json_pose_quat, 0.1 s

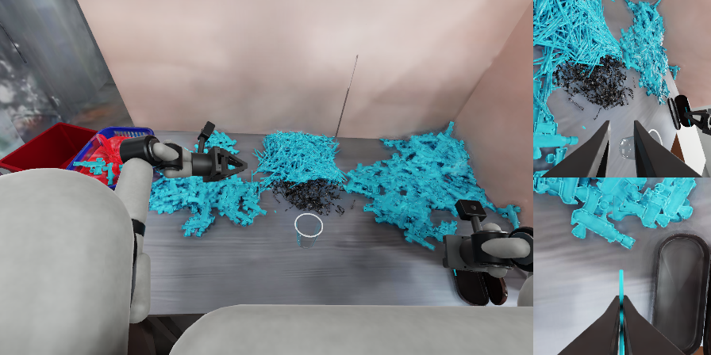R 361 -363 81, 44 -10 -89, -15 -99 3, 2. L 562 126 165, 34 -86 -38, -38 -50 78, 18. Base. Camera 64 59 642, 69 0 -72, 1 -100 0
{"right": {"position": [0.361, -0.363, 0.081], "rotation": [0.033, 0.970, -0.068, 0.230], "gripper": 0.002}, "left": {"position": [0.562, 0.126, 0.165], "rotation": [0.495, 0.828, -0.080, 0.253], "gripper": 0.018}, "base": [0.000, 0.000, 0.000]}

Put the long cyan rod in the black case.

{"right": {"position": [0.338, -0.388, 0.070], "rotation": [0.085, 0.972, -0.055, 0.211], "gripper": 0.000}, "left": {"position": [0.562, 0.127, 0.164], "rotation": [0.492, 0.829, -0.080, 0.253], "gripper": 0.020}}
